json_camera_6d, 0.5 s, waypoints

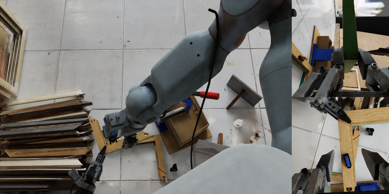R -84 149 991, -27 44 86, -34 -88 34, 48. L -147 188 1036, 36 -86 35, 1 -37 -93, 20. Camera 1190, 0 -37 -93
{"right": {"position": [-0.084, 0.149, 0.991], "rotation": [-0.900, 0.200, -0.387, -0.342, -0.875, 0.343], "gripper": 0.048}, "left": {"position": [-0.147, 0.188, 1.036], "rotation": [-0.931, -0.342, 0.127, 0.010, -0.370, -0.929], "gripper": 0.020}}

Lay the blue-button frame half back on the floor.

{"right": {"position": [-0.094, 0.168, 1.034], "rotation": [-0.891, 0.222, -0.396, -0.366, -0.867, 0.338], "gripper": 0.046}, "left": {"position": [-0.147, 0.188, 1.036], "rotation": [-0.931, -0.342, 0.127, 0.009, -0.370, -0.929], "gripper": 0.000}}
